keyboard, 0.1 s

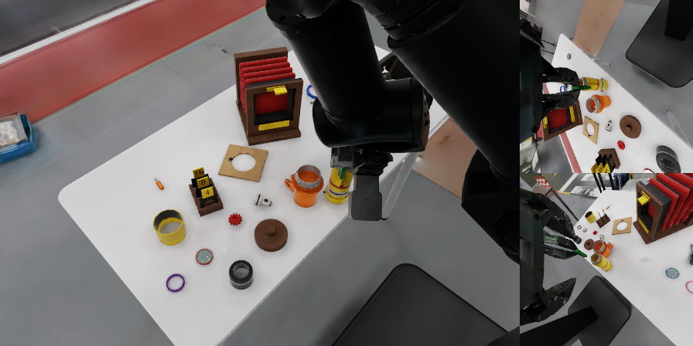R 240 552 575, -36 90 -26, 93 32 -18, 92. L 181 602 516, 4 87 50, -100 1 8, 8. Camera 789, 0 77 63, 100 0 0

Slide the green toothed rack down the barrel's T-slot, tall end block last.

R> x1 L> d3 w3 x8
